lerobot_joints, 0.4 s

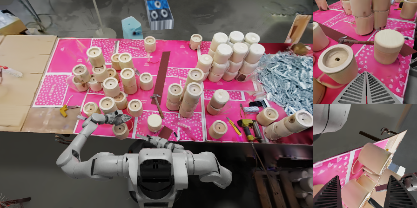R joints -83 -39 -47 -103 -106 6 -3, 332 99 120, 50 76 -42, -21 57 79, 118. L joints 71 61 23 -95 -22 11 -45, 473 205 156, 34 -62 -71, -91 -42 -7, 0. Camera -133 3 1525, 47 -1 -88, -2 -100 0
{"right_j1.pos": -83.3, "right_j2.pos": -39.1, "right_j3.pos": -46.7, "right_j4.pos": -103.2, "right_j5.pos": -106.1, "right_j6.pos": 5.7, "right_j7.pos": -3.0, "right_grip.pos": 99, "left_j1.pos": 71.4, "left_j2.pos": 60.7, "left_j3.pos": 22.7, "left_j4.pos": -95.2, "left_j5.pos": -21.7, "left_j6.pos": 10.8, "left_j7.pos": -44.9, "left_grip.pos": 0}

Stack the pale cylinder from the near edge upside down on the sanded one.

{"right_j1.pos": -89.2, "right_j2.pos": -32.6, "right_j3.pos": -37.0, "right_j4.pos": -100.6, "right_j5.pos": -65.8, "right_j6.pos": 14.1, "right_j7.pos": 4.7, "right_grip.pos": 100, "left_j1.pos": 78.3, "left_j2.pos": 67.6, "left_j3.pos": 17.1, "left_j4.pos": -95.8, "left_j5.pos": -24.7, "left_j6.pos": 6.6, "left_j7.pos": -44.7, "left_grip.pos": 0}
